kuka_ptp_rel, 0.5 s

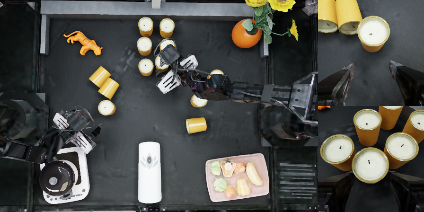R joints -14 18 29 111 -24 -83, 192 -32 35, 49 43 -75, 66 -75 1, 48. L joints -31 -8 62 -116 -47 54, 0 209 57, 48 -46 -75, -69 -72 0, 54. Camera -9 6 856, 7 -3 -100, 0 -100 3

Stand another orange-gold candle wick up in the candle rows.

R: PTP_REL {A1 -0.03, A2 0.01, A3 0.11, A4 -0.41, A5 0.15, A6 0.48}
R: GRIP(55.2)
L: PTP_REL {A1 0.05, A2 0.04, A3 -0.01, A4 0.06, A5 -0.06, A6 0.02}
L: GRIP(55.2)
